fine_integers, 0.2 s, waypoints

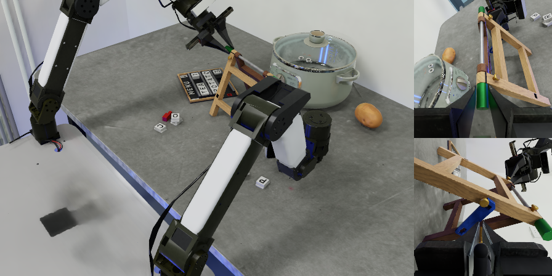R 467 -72 97, 25 97 2, -3 -1 100, 3. L 478 123 182, 20 -84 -51, -87 9 -49, 15. Camera -263 -715 736, 49 62 -61, 78 -62 0
46659,-7238,9697,2387,20579,20885,271,47837,12253,18211,13972,-20261,13079,1495

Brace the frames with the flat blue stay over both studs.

46772,-7158,9797,2298,20438,20816,283,48018,12385,18241,13981,-20361,13081,2597
